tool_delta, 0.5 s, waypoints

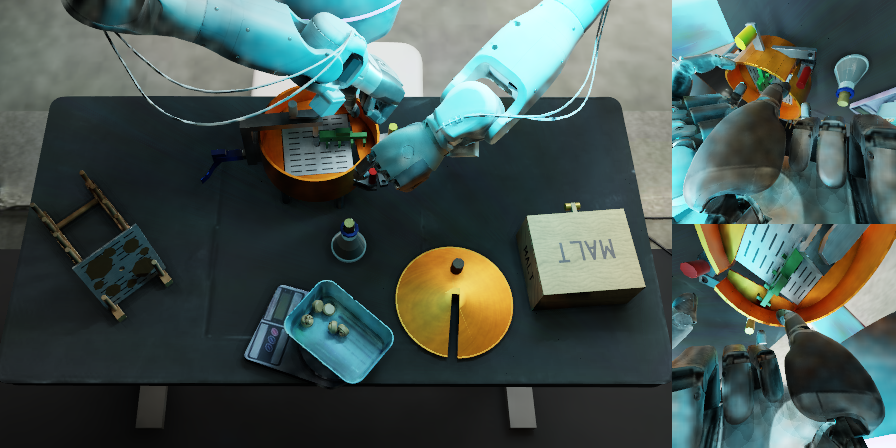R 57 1064 717, -7 99 -13, -100 -7 -2, 33, tips -49 -75 199, -45 -118 200, -24 -78 97, -3 -79 92, 16 -86 82. L 67 1064 611, -25 94 25, -65 3 -76, 32, tips -46 78 195, -45 120 195, -24 80 99, -4 81 93, 15 86 83. Camera 1223, 0 91 43, 100 0 0

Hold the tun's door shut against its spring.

R499499510500502498503t501499500i500500500m500500500 L505501518500501501499t500499500i500501500l500500500
